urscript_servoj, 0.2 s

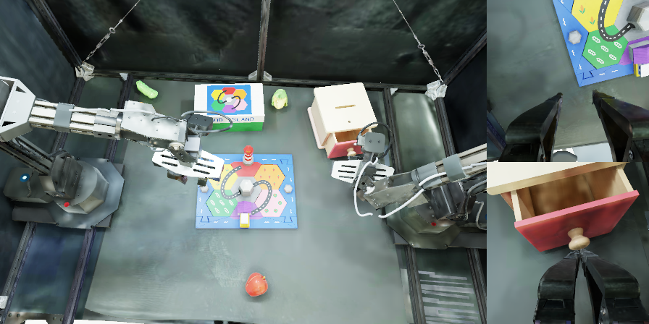R joints 8 -6 60 -55 63 141, 129 -278 63, 75 -4 -66, -6 -100 -1, 0. L joints 2 -5 20 -1 74 -78, 0 148 156, -1 0 -100, -19 -98 0, 31. Camera -271 19 890, 41 1 -91, 5 -100 1
servoj([0.1321, -0.1079, 1.0542, -0.9637, 1.1030, 2.4658]) # right
rq_move(255) # right
servoj([0.0346, -0.0906, 0.3519, -0.0207, 1.2936, -1.3574]) # left
rq_move(121) # left

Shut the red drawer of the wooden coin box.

servoj([0.0731, -0.1157, 1.0677, -1.0153, 1.0843, 2.4546]) # right
rq_move(116) # left
